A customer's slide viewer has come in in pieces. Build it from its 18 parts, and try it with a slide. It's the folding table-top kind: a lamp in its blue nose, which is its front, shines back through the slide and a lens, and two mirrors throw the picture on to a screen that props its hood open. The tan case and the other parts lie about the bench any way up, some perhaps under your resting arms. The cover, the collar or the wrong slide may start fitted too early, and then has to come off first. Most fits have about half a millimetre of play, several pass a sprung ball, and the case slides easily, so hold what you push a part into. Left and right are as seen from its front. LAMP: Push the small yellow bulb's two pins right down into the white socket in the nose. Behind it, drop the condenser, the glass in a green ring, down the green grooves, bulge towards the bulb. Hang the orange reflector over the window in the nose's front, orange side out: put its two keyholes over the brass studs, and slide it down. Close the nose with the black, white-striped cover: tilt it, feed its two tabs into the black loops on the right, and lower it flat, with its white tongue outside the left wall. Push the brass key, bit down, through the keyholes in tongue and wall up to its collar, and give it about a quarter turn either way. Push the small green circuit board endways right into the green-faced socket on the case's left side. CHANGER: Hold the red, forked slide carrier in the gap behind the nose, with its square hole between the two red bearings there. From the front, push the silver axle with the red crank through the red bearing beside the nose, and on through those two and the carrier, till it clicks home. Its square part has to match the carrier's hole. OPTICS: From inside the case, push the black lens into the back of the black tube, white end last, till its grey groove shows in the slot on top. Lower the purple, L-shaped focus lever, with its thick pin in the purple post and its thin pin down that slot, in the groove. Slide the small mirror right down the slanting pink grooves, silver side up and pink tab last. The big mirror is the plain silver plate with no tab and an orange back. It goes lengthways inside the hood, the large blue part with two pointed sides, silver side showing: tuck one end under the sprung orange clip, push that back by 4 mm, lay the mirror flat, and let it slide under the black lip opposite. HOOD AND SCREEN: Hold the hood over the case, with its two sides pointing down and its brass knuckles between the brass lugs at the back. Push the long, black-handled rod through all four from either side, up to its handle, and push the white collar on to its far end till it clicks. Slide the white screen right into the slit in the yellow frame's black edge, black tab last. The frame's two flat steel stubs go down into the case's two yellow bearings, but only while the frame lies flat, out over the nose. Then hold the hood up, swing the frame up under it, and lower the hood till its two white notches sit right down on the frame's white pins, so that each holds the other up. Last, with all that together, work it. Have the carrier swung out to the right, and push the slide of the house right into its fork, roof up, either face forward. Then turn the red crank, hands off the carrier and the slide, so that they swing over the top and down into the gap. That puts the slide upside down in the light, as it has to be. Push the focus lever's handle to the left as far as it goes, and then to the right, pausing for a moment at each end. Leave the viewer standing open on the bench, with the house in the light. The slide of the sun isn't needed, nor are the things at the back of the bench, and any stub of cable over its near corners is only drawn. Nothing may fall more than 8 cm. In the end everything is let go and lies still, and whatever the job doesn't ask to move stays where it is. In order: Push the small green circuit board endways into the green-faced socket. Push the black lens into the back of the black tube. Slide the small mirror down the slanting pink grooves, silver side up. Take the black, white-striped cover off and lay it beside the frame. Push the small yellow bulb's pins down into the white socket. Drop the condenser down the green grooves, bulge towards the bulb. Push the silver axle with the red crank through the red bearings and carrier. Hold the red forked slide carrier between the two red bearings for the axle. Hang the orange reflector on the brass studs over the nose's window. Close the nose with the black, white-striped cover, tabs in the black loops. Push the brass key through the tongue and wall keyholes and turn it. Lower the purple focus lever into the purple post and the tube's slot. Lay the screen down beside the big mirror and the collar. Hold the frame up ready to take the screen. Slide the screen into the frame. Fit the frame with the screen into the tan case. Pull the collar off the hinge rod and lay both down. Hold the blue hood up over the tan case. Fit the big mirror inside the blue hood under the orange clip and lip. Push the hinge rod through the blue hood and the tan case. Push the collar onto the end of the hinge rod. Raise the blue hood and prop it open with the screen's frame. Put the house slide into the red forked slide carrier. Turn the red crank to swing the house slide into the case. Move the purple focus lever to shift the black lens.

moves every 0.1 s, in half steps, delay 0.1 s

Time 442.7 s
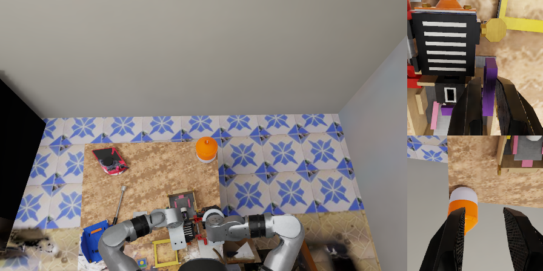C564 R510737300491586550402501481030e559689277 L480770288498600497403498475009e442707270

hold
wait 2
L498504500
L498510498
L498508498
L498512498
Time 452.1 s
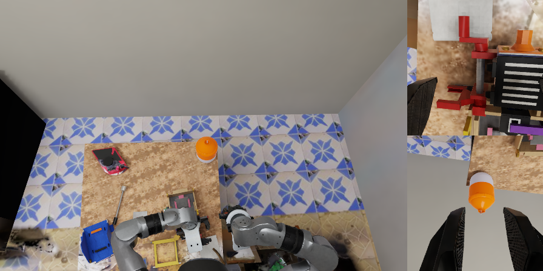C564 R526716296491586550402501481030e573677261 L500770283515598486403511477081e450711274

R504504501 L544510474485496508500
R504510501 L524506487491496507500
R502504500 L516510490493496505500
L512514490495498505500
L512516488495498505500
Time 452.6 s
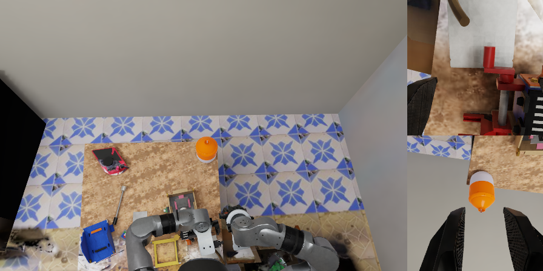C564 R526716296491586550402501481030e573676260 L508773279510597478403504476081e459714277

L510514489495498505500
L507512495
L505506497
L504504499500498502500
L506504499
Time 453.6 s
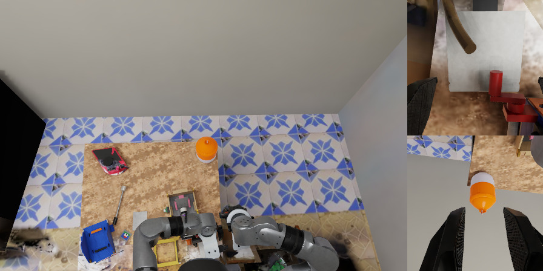C564 R526716296491586550402501482030e573676260 L510778275505596474403498476081e464717277

R502504500 L504496501
R504508499 L504494503
L506494503
L506494503
L504494503
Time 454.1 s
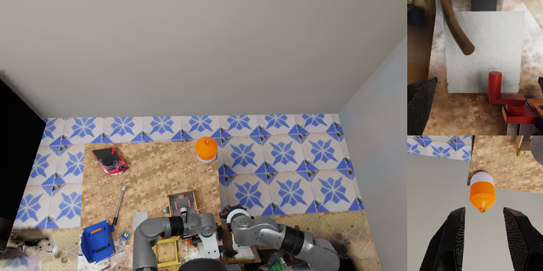C564 R526716296491586549402501482030e573675259 L510779275505596474403498476081e464717277

L504494503
L504494503
L504494503
L504494503
L504494503
L504494503
L504496503
L502496502
L502498500
hold
L502502500
L502508498
L503512496500498500500
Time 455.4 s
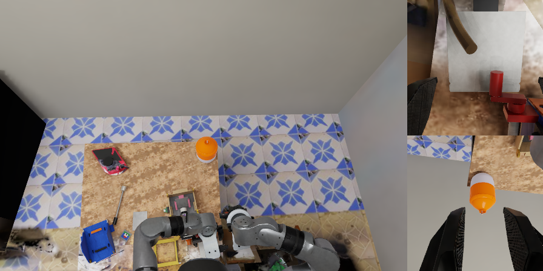C564 R526716296491587549402500482030e573675259 L510778275505596474403499476081e465717277

L503512496
L500514498
L500516498
L499518496
L498514498
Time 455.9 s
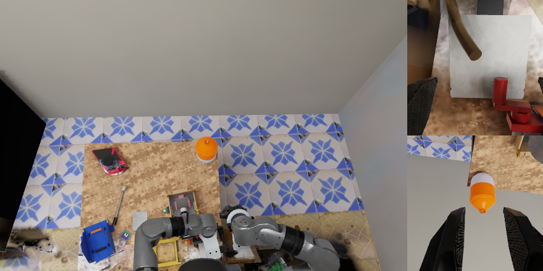C564 R526716296491587549402500482030e573675259 L511780274506596473403499474081e465718277

L498514498
L500516498
L501518496
L498516498
L499514496
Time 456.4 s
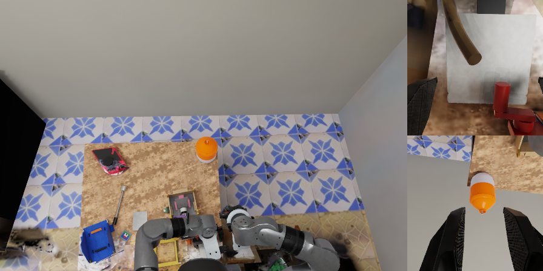C564 R526716296491587549402500482030e573675259 L511782274506596473404498473081e466719276

L499516496
L499518496
L498514498
L498510498
L498506498
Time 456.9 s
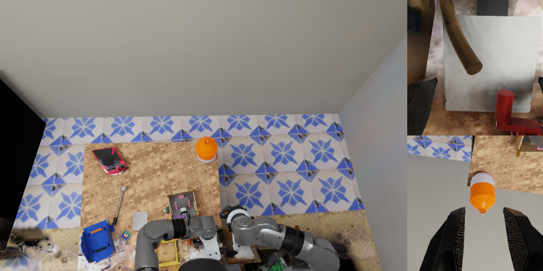C564 R526716296491587549402500482030e573675259 L511785273506596473404499473081e466720276

L498506498
L498504498
L498504498
L498504498
L498504498
L498504498
L498504498
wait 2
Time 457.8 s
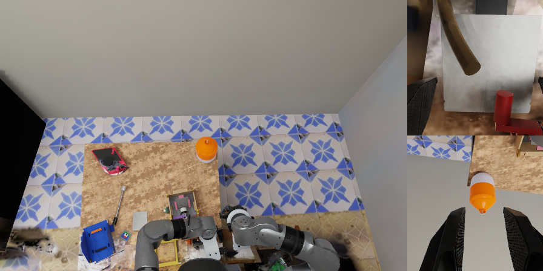C564 R526716296491587549402500482030e573675259 L511785273506596473404498474081e466720276

hold
L500506498
L500508500
L500510502
L500508502
L500506502
L500502500
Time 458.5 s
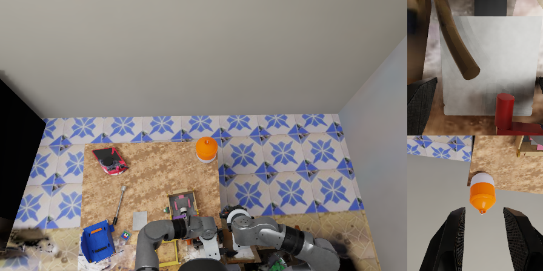C564 R526716296491587549402500482030e573675259 L511786273506596473403499475081e467721275

L498500500
L498500500502496500460
L500500500502498500460
L498500500500500500460
L498500502500500502460
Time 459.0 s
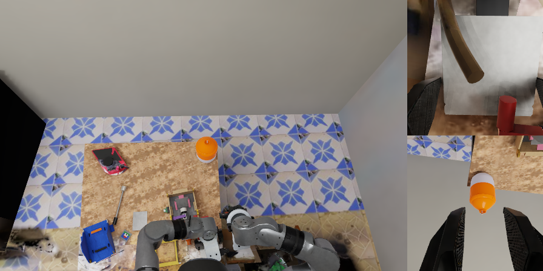C564 R526716296491587549402500482030e573675259 L511786272506596474403499474074e467721275

L498500500500500500460
hold
L500502502
L498506502
L498510502
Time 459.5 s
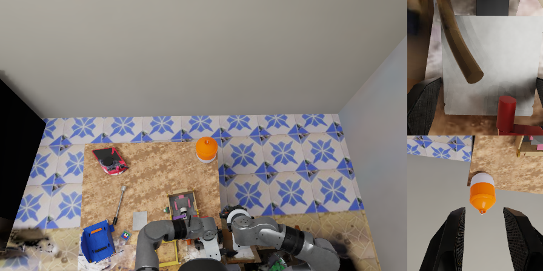C564 R526716296491587549402500482030e573675259 L511786272506596473403499475074e467721275

L500500500
L500500500500500500490
hold
hold
hold
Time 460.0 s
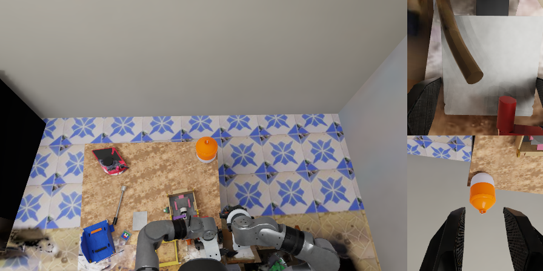C564 R526716296491587549402500482030e573675259 L511786272506596473403499475074e467721275

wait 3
R495498518500508512500 L500492500
R493496535499518524500 L500484500
R492492566500532542500 L500478498
R494490584502542555500 L502476502
R499490591503548563500 L504482503
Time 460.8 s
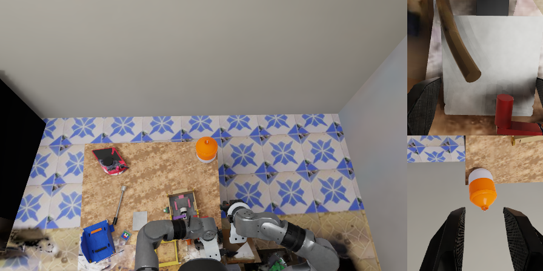C564 R525717302483586549401484493030e574677260 L511784272506596474403499475074e466720276

R505488592505548565500 L504488501
R512486585504548567500 L504492501
R517484579504546567500 L504492501
R517482565502542571500 L504492501
R518482555502540571500 L504492501
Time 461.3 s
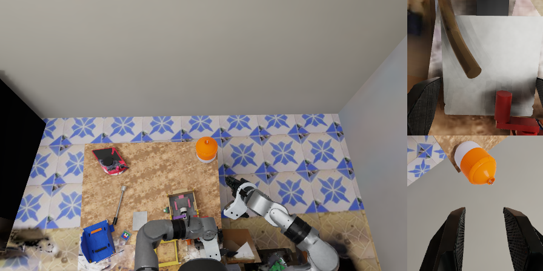C564 R527717319464573558423441526030e576682259 L511783272506596474403499475074e466720276

R519480539499536575500 L504492501
R516476531499534575500 L504492501
R515472518497530576500 L504492501
R513468510497528578500 L502494500
R518468501497526578500
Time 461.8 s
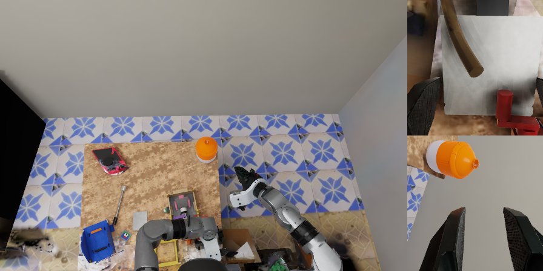C564 R532717326448552568473415545029e580685256 L512783272506596474403499475074e466719276

R517468494496524580500
R520472485495524578500
R523478479491526577500
R534486475489530577500
R540494474487532577500
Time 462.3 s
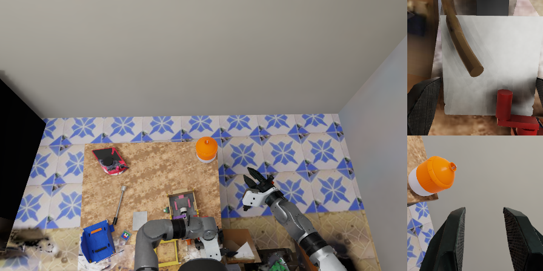C564 R540715324444526579532419549029e583687248 L512782272506596474403500475074e466719276

R547508470483536572500
R553518467480538570500
R558536460473542563500
R563548457469546560500
R562564448464548553500
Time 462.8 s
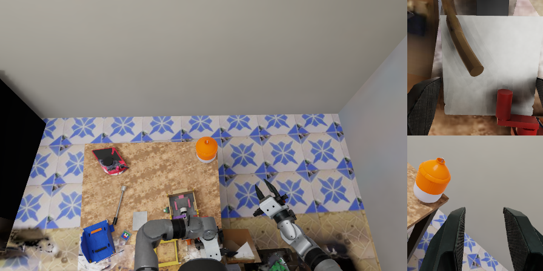C564 R552722316461516591578454542029e584687242 L512782272506596474403500475074e466719276

R561576440461550549500
R556578435462548541500
R548576434461546533500
R537566439466536525500
R528556444471530520500
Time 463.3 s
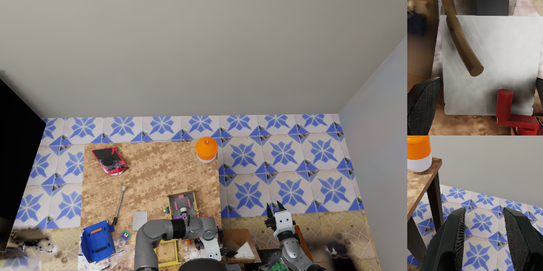C564 R564738303486535593598490518029e584686238 L512782272506596474403500475074e466719276

R519542456478522513500
R513530466482518510500
R507516479491510507500
R504508486495506505500
R501502492
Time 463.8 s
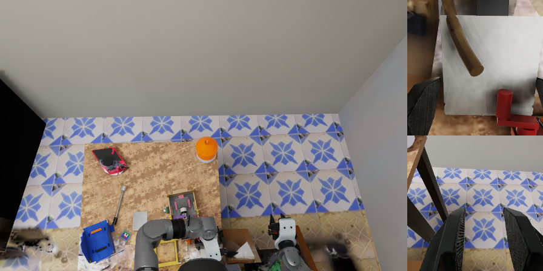C564 R567745296495546589600499506029e584686237 L512782272506596474403500475074e466719276

R499502494
R499502494
R499502494
R499502494
R499502494
R499502496
hold
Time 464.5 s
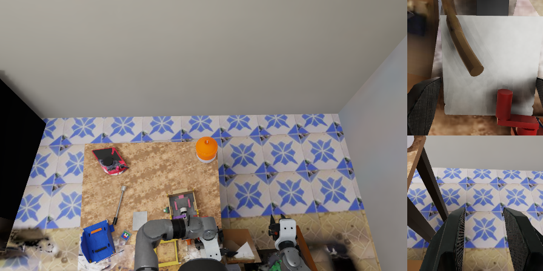C564 R567745296496546589600499505029e584686237 L512782272506596474403500475074e466719276

hold
R499502496
R499502496
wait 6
L504500484488500496490
L508500471477500495490
L524500477479500495490
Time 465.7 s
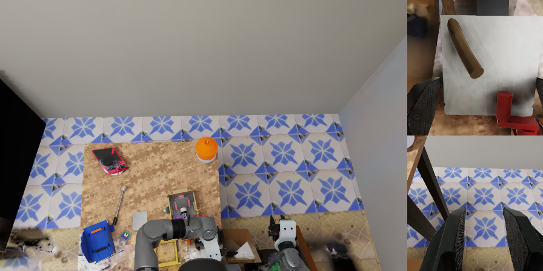C564 R567745295496547588600500505029e584686237 L512782271507595471403500475074e467720276

L536500491486500498490
L549498499492500497490
L547498507494498499490
L539490512
L529482512
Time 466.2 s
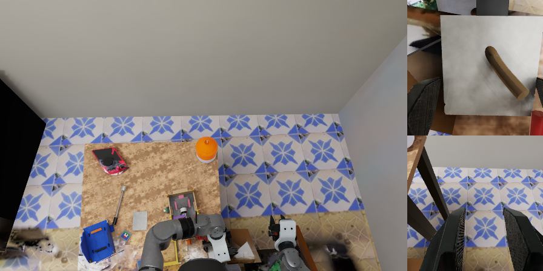C564 R567745295496547588600500505029e584686237 L520782270509592463403500475074e473721275

L515468510
L507460507502500500490
L501456506502498498490
L497458510504496499490
L498458528507484483490
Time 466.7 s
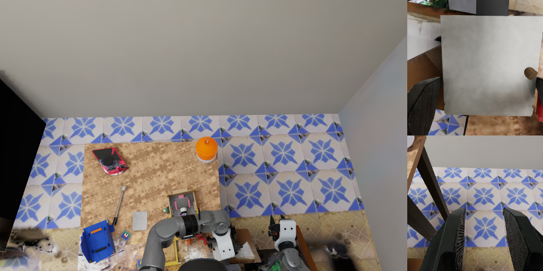C564 R567745295496547588600500505029e584686237 L522775273509593464403500474074e474718277

L500458542511474469490
L507454562515458456490
L519452561515452450490
L523448566516446446490
L518446571518444446490
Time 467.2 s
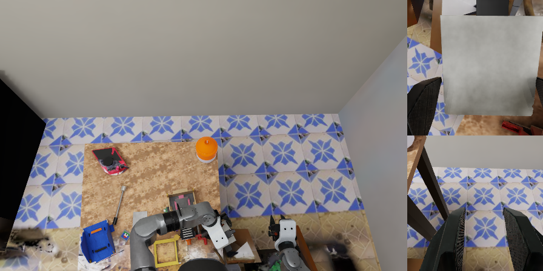C564 R567745295496547588600500505029e584686237 L522766284540589479417525451074e461715277

L511442576518442448490
L505440578515442450490
L492438580513440449490
L484438581511438449490
L472440583511436453490
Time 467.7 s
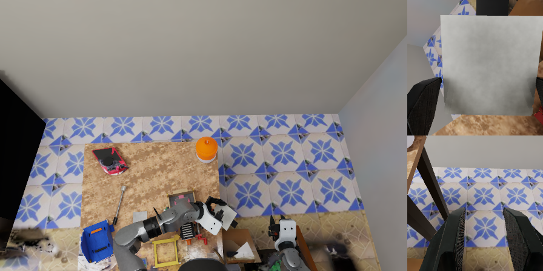C564 R567745295496547588600500505029e584686237 L522755300572569513461555427074e448719270

L464442582509434453490
L450448580506432456490
L442452576504432456490
L433458573500432460490e492540460
L423464570498430459490e499542464
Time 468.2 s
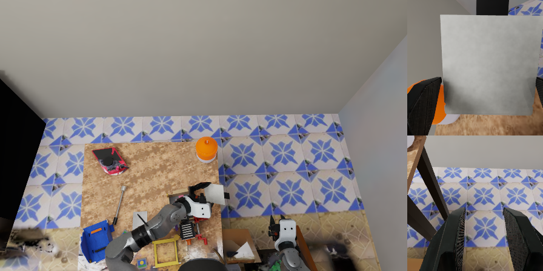C564 R567745295496547588600500505029e584686237 L512746316573543552519561423074e442724262

L413470568498428461490
L408476563495428465490
L406490551489430466490
L403500544485430465490
L398514534482430469490
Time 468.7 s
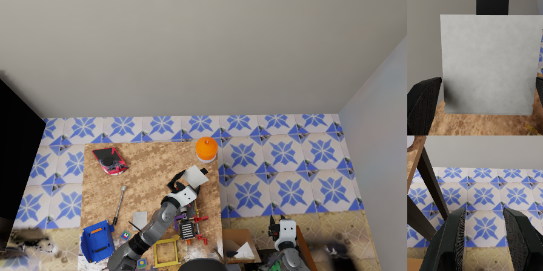C564 R567745295496547588600500505029e584686237 L493743329546531583571544444074e444732256

L397524527478430471490
L394540519472430472490
L397548511468432471490
L401558498463434474490
L406566490459438476490e551520508
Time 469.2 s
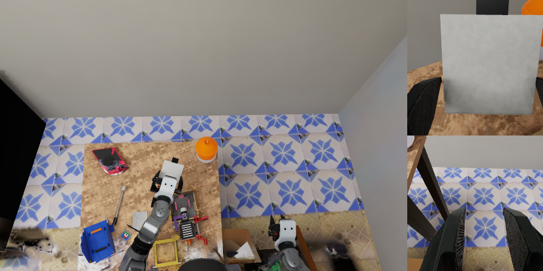C564 R567745295496547588600500505029e584686237 L472749334508541591597516484074e451738254

L414574479455440475490e555514514
L417576474453442477490
L420580464446446480490
L437582458443450475490
L452586453441456473490
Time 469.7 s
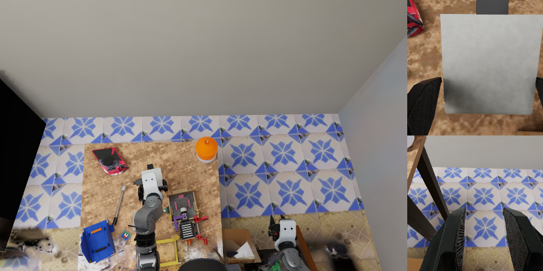C564 R567745295496547588600500505029e584686237 L454764329482571569596498527074e461739259

L461586448439462473490
L466578455445472478490
L469568463450480483490
L467550477467486491490
L471538488478492497490
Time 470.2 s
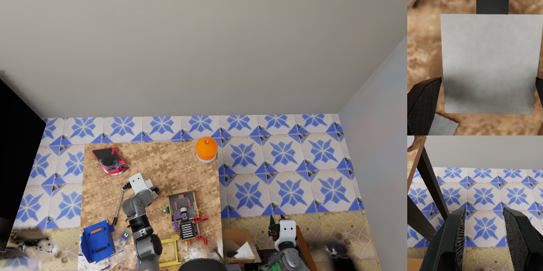C564 R567745295496547588600500505029e584686237 L447779321487594532585494552074e461731268

L482522495488498502490
L486508498493502507490
L492502499497504508490
L490496503501504510490
L488496502501504510490
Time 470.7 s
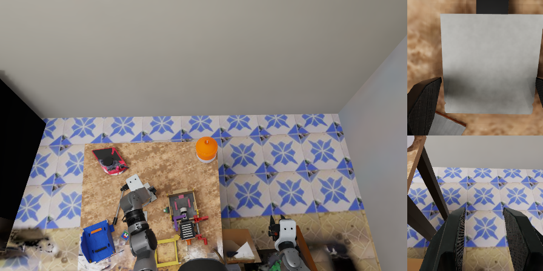C564 R567745295496547588600500505029e584686237 L446783320490597524583495555074e458727270

L488496502501504510490
L490496501499504510490
L490498501499502508490
L488498500499502508490
L490496501499502508490
L488494502501504510490
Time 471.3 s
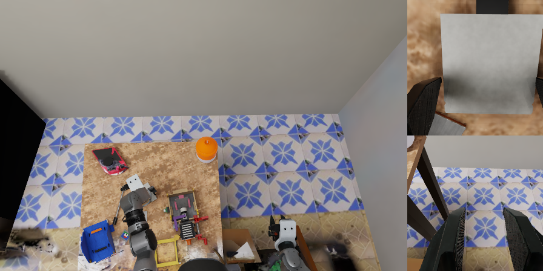C564 R567745295496547588600500505029e584686237 L446783319490597524583495555074e458727270

L490494503501504510490
L490494503501504508490
L492498501499504508490
L492498501499504508490
L490498499499502508490
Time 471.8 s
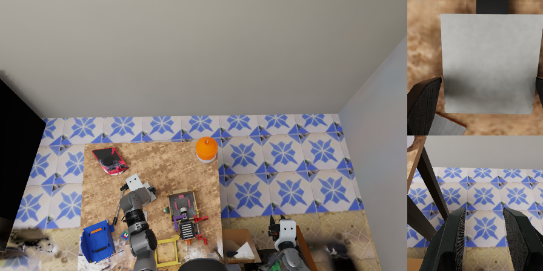C564 R567745295496547588600500505029e584686237 L445783320490596524583495555074e458727270

L490496503501502510490
L490496503501504508490
L492498501499504508490
L490498501499504508490
L488498498499502510490
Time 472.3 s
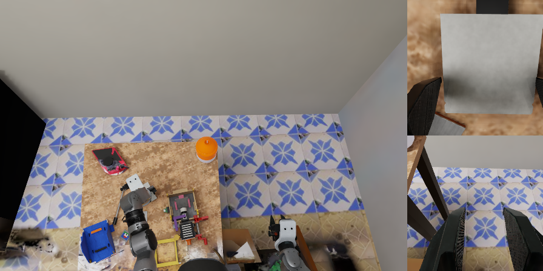C564 R567745295496547588600500505029e584686237 L446783320490596525583494555074e458727270

L488494502501502510490
L490494503501502510490
L492498501499504508490
L492498501499504508490
L492498501499504508490
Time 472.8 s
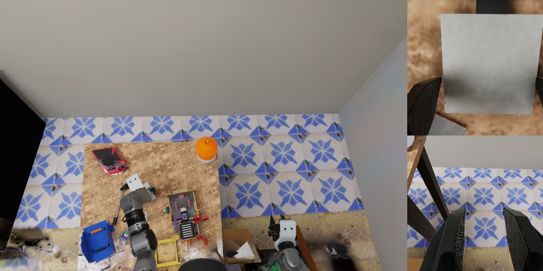C564 R567745295496547588600500505029e584686237 L445783320490596524583495555074e458727270

L490496503501504508490
L490496503501504508490
L488494502501502508490
L488494500499502510490
L488496500499502510490
